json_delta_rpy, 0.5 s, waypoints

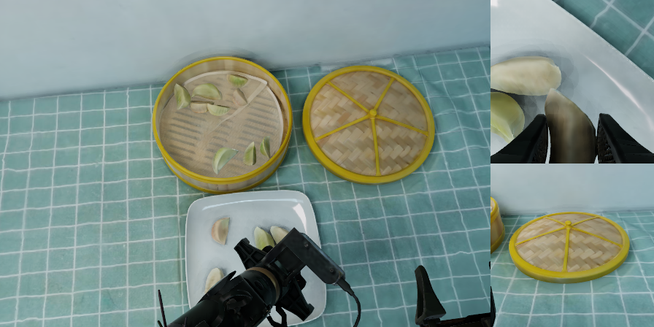R 181 -295 168, 97 -2 -22, -2 -100 -1, 99. L 234 -70 66, 28 -38 -88, -81 -58 0, 28. Camera 149 8 773, 36 -5 -93, -14 -99 0

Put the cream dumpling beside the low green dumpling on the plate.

{"right": {"position": {"x": 0.0, "y": -0.1, "z": 0.2}, "rotation": {"roll": -0.1, "pitch": 0.0, "yaw": 0.0}}, "left": {"position": {"x": -19.9, "y": -3.2, "z": -26.4}, "rotation": {"roll": 0.9, "pitch": 0.4, "yaw": -1.0}, "grip": 0.24}}
